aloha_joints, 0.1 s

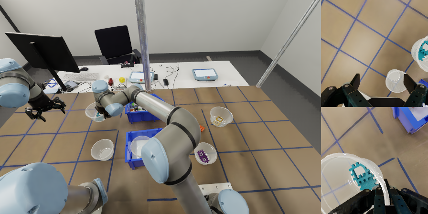R joints 130 -50 62 -118 -85 71, 531 277 197, 14 24 -96, -49 -83 -28, 7. L joints -60 -78 -100 -89 90 -1, 425 472 348, 4 2 -100, 52 -85 0, 90. Camera -48 -67 901, 67 -4 -74, -6 -100 0
[-1.041, -1.360, -1.743, -1.556, 1.573, -0.012, 1.00, 2.270, -0.881, 1.085, -2.058, -1.484, 1.240, 0.08]

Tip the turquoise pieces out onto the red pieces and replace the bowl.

[-1.041, -1.360, -1.743, -1.556, 1.573, -0.012, 1.00, 2.270, -0.889, 1.072, -2.042, -1.484, 1.241, 0.08]
